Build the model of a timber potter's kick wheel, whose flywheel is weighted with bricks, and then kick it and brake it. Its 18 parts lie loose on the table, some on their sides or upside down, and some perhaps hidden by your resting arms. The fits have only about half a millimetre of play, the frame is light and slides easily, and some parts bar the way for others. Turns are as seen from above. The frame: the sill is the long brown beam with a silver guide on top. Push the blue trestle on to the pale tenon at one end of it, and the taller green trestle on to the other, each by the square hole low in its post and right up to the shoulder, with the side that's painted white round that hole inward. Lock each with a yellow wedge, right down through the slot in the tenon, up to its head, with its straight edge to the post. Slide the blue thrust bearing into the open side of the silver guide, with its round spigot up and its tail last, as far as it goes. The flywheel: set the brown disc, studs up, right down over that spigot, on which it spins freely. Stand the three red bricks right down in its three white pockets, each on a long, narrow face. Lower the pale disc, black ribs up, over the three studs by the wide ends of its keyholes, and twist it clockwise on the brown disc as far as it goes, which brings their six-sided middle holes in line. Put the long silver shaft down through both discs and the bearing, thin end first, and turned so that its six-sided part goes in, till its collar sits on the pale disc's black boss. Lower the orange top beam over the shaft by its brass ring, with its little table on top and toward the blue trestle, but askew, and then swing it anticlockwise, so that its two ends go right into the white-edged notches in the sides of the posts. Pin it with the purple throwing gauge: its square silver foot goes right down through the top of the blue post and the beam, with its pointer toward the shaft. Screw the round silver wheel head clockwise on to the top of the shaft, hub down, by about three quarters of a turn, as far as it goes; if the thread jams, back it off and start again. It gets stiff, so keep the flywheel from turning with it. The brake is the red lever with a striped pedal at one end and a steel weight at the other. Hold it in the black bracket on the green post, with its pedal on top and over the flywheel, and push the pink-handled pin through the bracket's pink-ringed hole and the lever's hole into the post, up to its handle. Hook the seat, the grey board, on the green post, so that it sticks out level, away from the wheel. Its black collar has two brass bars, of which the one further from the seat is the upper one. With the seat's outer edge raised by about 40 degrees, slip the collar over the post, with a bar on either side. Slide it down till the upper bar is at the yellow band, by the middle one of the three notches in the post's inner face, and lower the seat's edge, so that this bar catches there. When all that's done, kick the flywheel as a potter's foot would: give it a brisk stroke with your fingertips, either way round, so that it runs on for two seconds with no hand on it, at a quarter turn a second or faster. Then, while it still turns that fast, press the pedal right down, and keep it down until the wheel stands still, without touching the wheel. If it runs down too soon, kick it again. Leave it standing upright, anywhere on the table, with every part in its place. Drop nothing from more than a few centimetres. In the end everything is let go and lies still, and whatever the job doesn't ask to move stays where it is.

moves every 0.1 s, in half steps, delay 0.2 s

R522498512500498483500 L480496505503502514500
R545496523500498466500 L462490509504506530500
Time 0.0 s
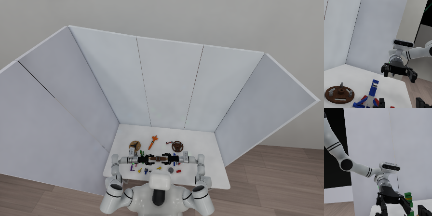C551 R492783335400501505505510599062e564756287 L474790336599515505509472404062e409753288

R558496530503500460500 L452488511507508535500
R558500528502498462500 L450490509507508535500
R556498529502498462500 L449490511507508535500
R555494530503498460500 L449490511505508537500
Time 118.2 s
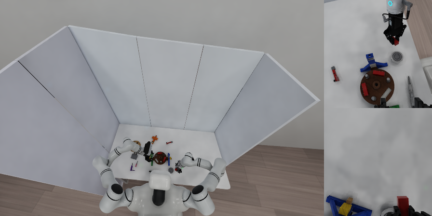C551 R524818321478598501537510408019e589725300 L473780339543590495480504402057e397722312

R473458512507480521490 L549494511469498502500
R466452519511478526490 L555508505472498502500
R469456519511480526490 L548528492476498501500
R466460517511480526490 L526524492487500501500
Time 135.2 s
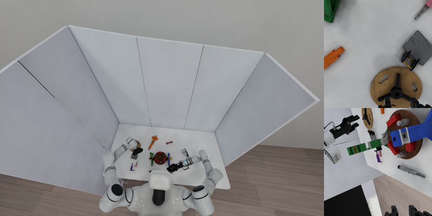C551 R504801315410536476542587475027e580745290 L418821382486594531410501456042e402723315

L496514499
L497510497499504501500
L500504500
hold
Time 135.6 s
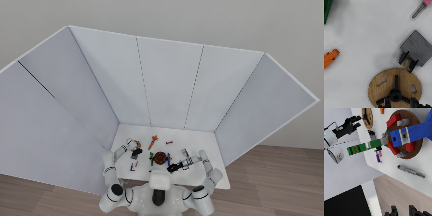C551 R504801315410536476542587475027e580745290 L417823382486594531409500458042e402724314

hold
hold
L500518506
L498530510
L501530507
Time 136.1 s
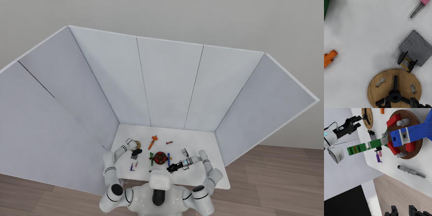C551 R504801315410536476542587475027e580745290 L416825383486594531409500459042e403725314

L503524506
L503514503
L503512503
L501512504
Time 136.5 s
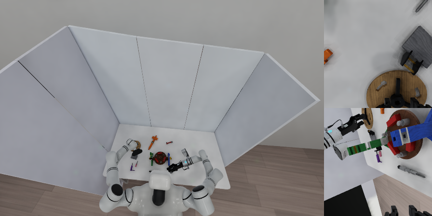C551 R504801315410536476542587475027e580745290 L416830384486594531409500459042e407728315

L500514503
L501514504
L501512504
L503510503
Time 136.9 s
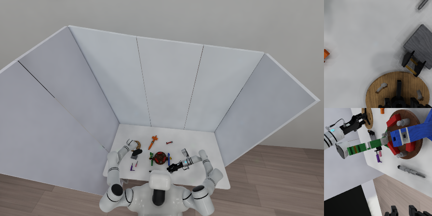C551 R504801315410536476542587475027e580745290 L415832385486594531409499459042e409729315

L501506501500500500491
L501504501500500500491
L503502500500500500462
L503502497500498500466
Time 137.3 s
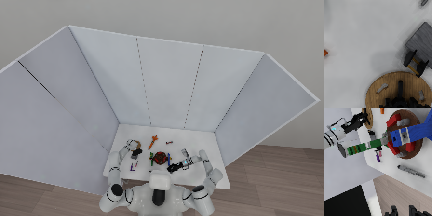C551 R504801315410536476542587475027e580745290 L415833385485594531409499459035e410730315

L501502499500500500474
L501502499500500500474
L501502499500500500474
hold
